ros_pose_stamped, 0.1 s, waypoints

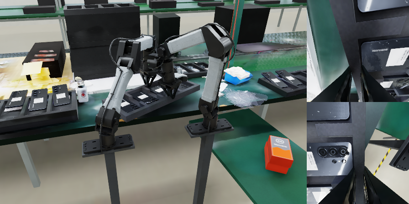R 191 -109 97, 1 -17 -99, -91 -42 6, 20. L 373 -33 84, -6 5 -100, -95 -32 4, 22. Camera -754 239 646, 83 -22 -50, -26 -97 0
right_pose: {position: {x: 0.1908, y: -0.1092, z: 0.0968}, orientation: {x: 0.841, y: -0.535, z: 0.048, w: 0.068}}
right_gripper: {position: 0.0200}
left_pose: {position: {x: 0.3734, y: -0.0334, z: 0.0843}, orientation: {x: -0.810, y: 0.585, z: 0.039, w: 0.002}}
left_gripper: {position: 0.0220}

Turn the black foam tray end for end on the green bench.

right_pose: {position: {x: 0.1961, y: -0.1097, z: 0.1150}, orientation: {x: 0.858, y: -0.506, z: 0.067, w: 0.052}}
right_gripper: {position: 0.0000}
left_pose: {position: {x: 0.3723, y: -0.0245, z: 0.1130}, orientation: {x: -0.814, y: 0.580, z: 0.024, w: 0.016}}
left_gripper: {position: 0.0000}
